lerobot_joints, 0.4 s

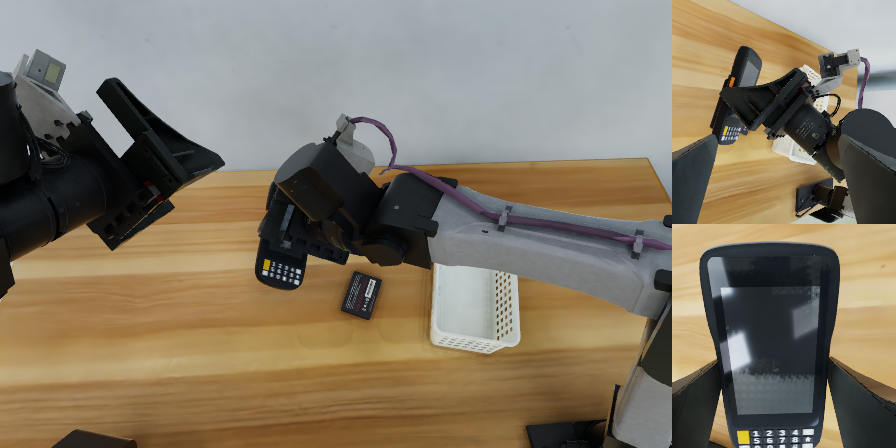R joints 59 111 92 -29 20 67, 292 101 153, 62 37 -70, -9 -85 -52, 73. L joints -14 55 75 -49 14 -47, 245 200 340, 76 -44 -47, 5 -69 72, 87. Camera -52 85 725, 52 -8 -85, -8 -100 4
{"right_j1.pos": 58.9, "right_j2.pos": 110.9, "right_j3.pos": 91.8, "right_j4.pos": -28.7, "right_j5.pos": 19.9, "right_j6.pos": 67.5, "right_grip.pos": 84, "left_j1.pos": -14.1, "left_j2.pos": 54.9, "left_j3.pos": 74.8, "left_j4.pos": -49.1, "left_j5.pos": 13.8, "left_j6.pos": -47.4, "left_grip.pos": 100}

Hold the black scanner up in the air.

{"right_j1.pos": 54.7, "right_j2.pos": 93.9, "right_j3.pos": 71.6, "right_j4.pos": -7.9, "right_j5.pos": 18.3, "right_j6.pos": 79.7, "right_grip.pos": 38, "left_j1.pos": -22.4, "left_j2.pos": 47.7, "left_j3.pos": 56.6, "left_j4.pos": -29.8, "left_j5.pos": 16.8, "left_j6.pos": -68.1, "left_grip.pos": 100}
